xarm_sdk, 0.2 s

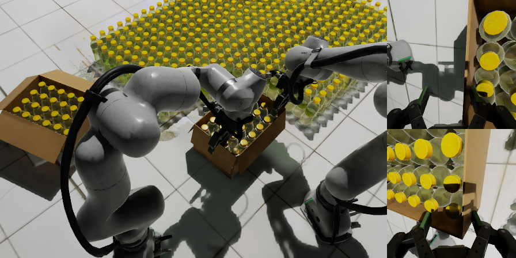R 381 -277 179, -26 36 -90, 53 -72 -44, 80. L 237 29 204, -22 39 -89, 53 -72 -45, 79. Camera -321 247 1191, 55 -12 -82, -19 -98 2
right.set_servo_cartesian([381.0, -277.3, 179.3, -153.7, -0.2, 36.3])
right.set_gripper_position(750)
left.set_servo_cartesian([236.8, 29.2, 204.1, -153.4, -2.6, 35.0])
left.set_gripper_position(744)

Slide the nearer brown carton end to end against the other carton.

right.set_servo_cartesian([380.0, -276.0, 177.9, -154.0, -0.2, 36.1])
right.set_gripper_position(744)
left.set_servo_cartesian([215.2, 17.4, 192.6, -153.9, 0.1, 35.9])
left.set_gripper_position(748)
